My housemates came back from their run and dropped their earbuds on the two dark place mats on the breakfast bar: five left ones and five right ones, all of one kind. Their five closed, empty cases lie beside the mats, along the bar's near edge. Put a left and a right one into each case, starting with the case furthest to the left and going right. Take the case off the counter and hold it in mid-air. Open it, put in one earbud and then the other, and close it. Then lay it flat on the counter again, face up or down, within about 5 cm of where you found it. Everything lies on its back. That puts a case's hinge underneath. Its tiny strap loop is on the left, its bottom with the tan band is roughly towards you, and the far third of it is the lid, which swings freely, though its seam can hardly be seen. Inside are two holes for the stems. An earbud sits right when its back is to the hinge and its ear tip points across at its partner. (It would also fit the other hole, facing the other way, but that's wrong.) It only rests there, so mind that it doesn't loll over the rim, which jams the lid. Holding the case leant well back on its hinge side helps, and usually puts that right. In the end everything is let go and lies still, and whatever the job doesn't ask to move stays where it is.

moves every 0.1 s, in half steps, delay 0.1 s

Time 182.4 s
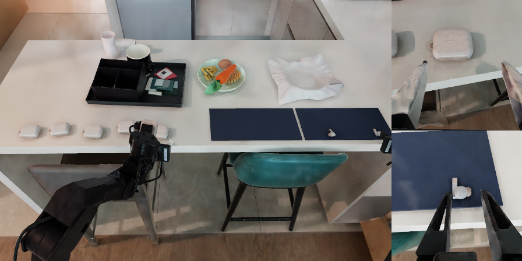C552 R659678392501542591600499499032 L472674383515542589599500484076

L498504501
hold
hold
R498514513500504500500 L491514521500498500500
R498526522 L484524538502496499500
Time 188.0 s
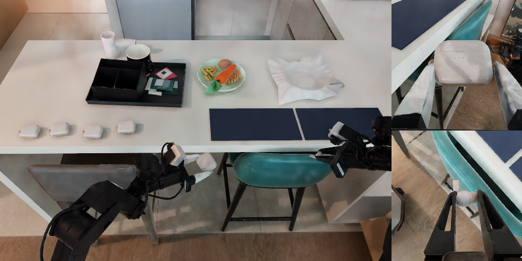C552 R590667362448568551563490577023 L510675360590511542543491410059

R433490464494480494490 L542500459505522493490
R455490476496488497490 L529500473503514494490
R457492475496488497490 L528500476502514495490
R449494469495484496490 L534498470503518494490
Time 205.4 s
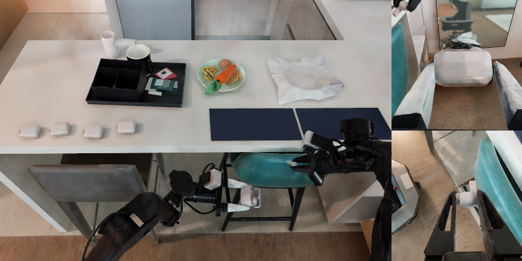C552 R570670354438571534544495590023 L539678335599493489489499401059

R457494458496484493490
R442492447494478494490
R460490465498486496490
R465496469497486495490
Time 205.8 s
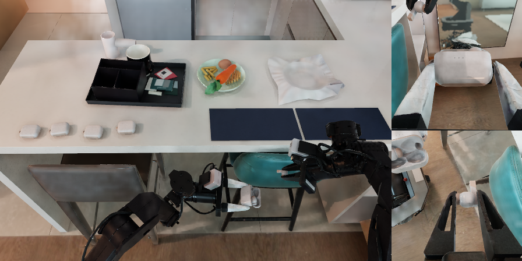C552 R561669347438574525533496594023 L539678335599493489489499401059

R460502465494484494490
R452500462494482494490
R463498470497486495490
R472506481498488496490
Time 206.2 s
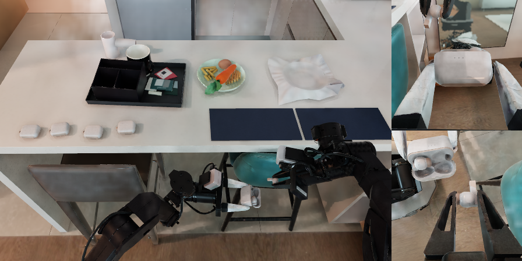C552 R554669340439577517524498597023 L539678335599493489489499401059

R476512490498488496490
R480514493498490496490
R484512495496492497490
R487510498497494499490
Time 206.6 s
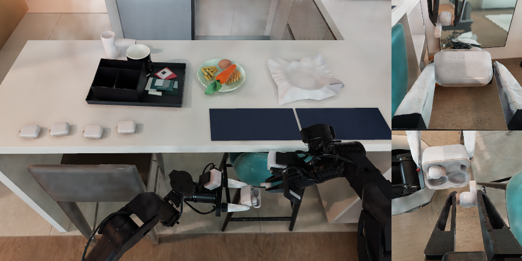C552 R549671338439579511517499598023 L539678335599493489489499401059

R487510498499494498490
R487508498499494498490
R486508496498492496490
R492508498499494498490
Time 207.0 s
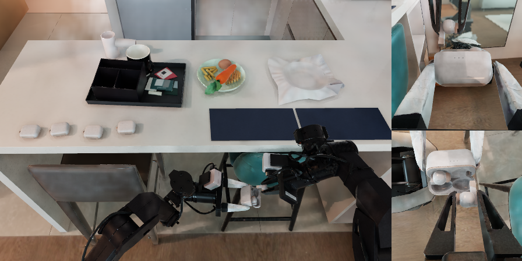C552 R547672337440580508514500599023 L539678335599493489489499401059

R496504500
hold
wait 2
R494506501
R487512500498500501490
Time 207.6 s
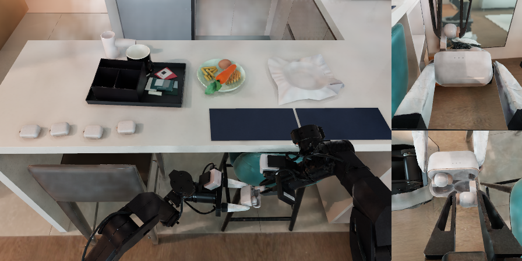C552 R546673337441580507512501599023 L539678335599493489489499401059

R486512499
R489512501
R492512507
R493512508
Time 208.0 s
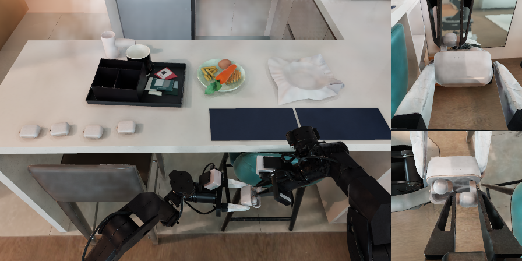C552 R544675337440580506512501599023 L539678335599493489489499401059

R491510505
R487508500
R484506500
R488504499
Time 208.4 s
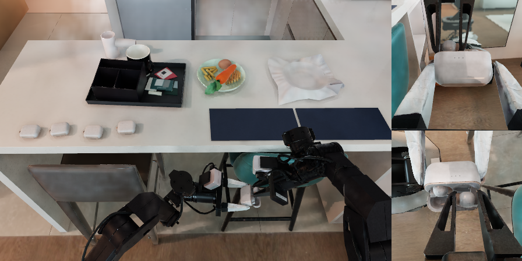C552 R542677338440580506512502599023 L539678335599493490490499401059

R496502500
hold
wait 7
R497500499500500500514
R497500499500500500505
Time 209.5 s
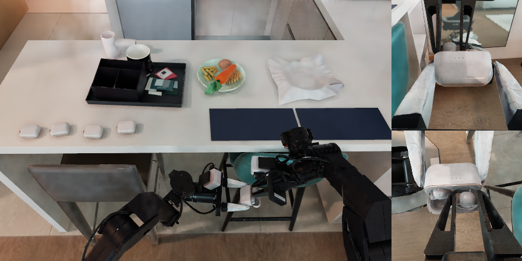C552 R542677338441580506512501599024 L539678336599493490490498401059

hold
hold
hold
hold
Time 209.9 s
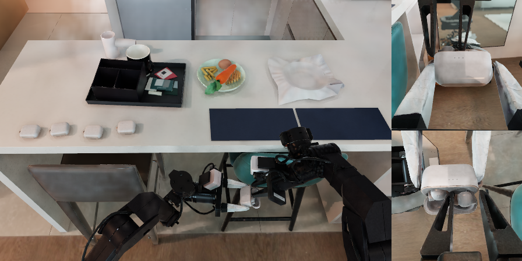C552 R541677338441580507512501599028 L539678335599494489489498401059

hold
R507494501
R516490500
R528486501
R538484502 L497504504
R539500501505502509500 L497508506
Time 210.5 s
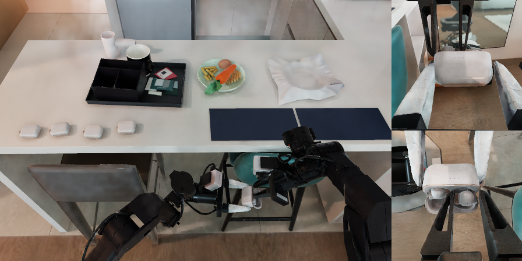C552 R543675337440580504510502599028 L540677334599493489489500401059

R536514499508500519500 L497510504
R534534491504502525472 L499510503
R534544491504506528472 L498506501
R518550490500504521486
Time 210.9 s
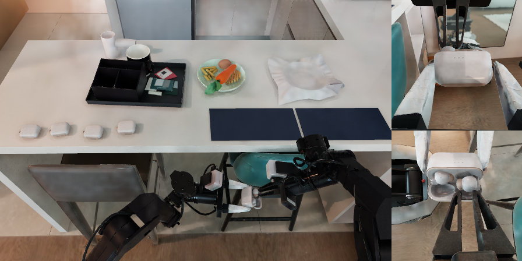C552 R546678336426567506508500600007 L540679334599494489489498401059

R505552493499504510500 L498488501
R498538496 L496478502506500494490
R496526497495504491500 L496472502506500494490
R508508502497504490500 L497470504508500493490
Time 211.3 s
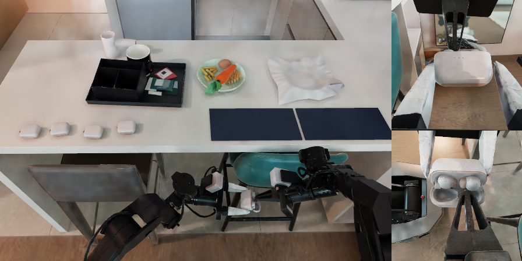C552 R544682335419558507508499600000 L540682334599496488488495401059

R520496503499504489500 L497474504506500494490
R525490505497506490500 L500484504
R525488505497506490500 L500492504
R518488504497504490500 L498502505
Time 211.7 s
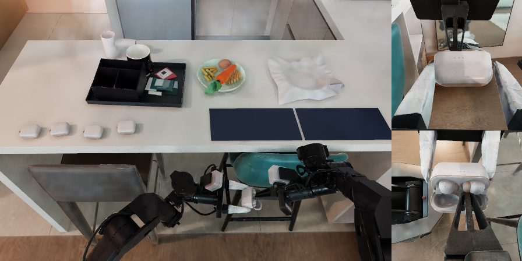C552 R543678334419558507508499600000 L540678334599493488487499401059

R511488503498504492500 L497510504
R505490504499504494500 L497516504
R500490504499504494500 L500518500496500505490
R501492506502502495500 L503522496494500506490
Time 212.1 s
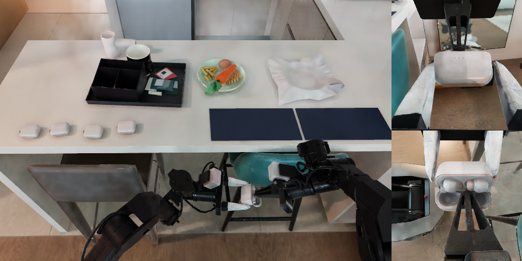C552 R543676334420560506509501600000 L539676335599492488489501401059

R499494507 L506522494494502506490
R511488508 L505522493496502505490
R522482506 L503520494
R529470507 L502514495
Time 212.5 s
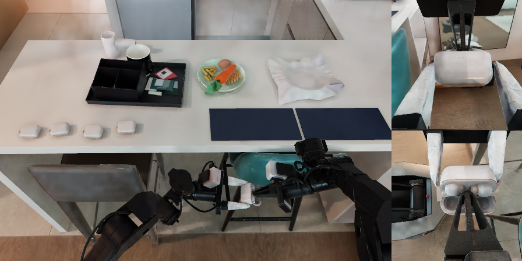C552 R542674334421561505508502600000 L539676336599492489489501401059

R533464510502506499500 L503510496
R524476510504506498500 L503506496
R515490508
R510496506
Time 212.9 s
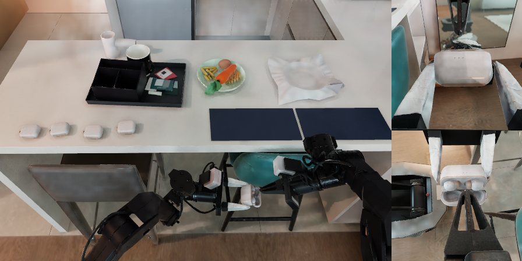C552 R545670334421561506510502600000 L539677335599493489489500401059

R510496506
R510498506
R510498506
R507498505
R506498503
R504498503
hold
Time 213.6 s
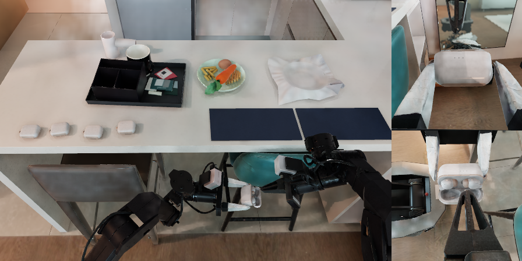C552 R546670335421561508510501599000 L539677335599493489489500401059

hold
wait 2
R496508497499500494540
R493514495501500488540
R486516491501498488540
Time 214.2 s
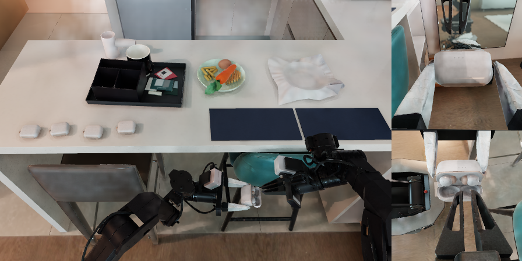C552 R546671335424564508511501599020 L539677335599493489489500401059

R485518490500498491536
R485518494499498494523
R486516496498500496509
R487512498498500496500
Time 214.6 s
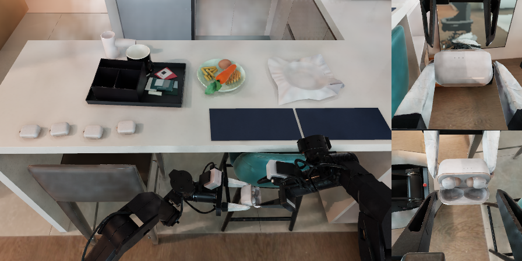C552 R544674334428569508511500599065 L539677335599493489489500401059

R486512496
R484510500
R487508498
R490506499
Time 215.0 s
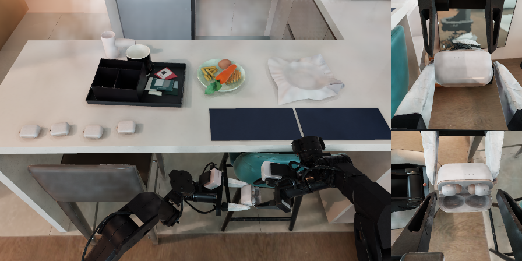C552 R542676334429570507511500599065 L539677335599493489489500401059

R492506498
R495504498
R496504497
R497502499
